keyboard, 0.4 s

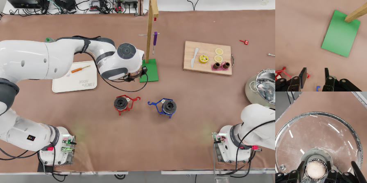R 989 780 222, -1 100 0, -70 -1 -72, 43. L -12 860 410, 9 98 16, 90 -15 42, 36. Camera 1045, -1 93 36, 100 1 0

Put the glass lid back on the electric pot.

R> a28 r19 w26 q4 x40 L> a39 f2 w29 i2 e5
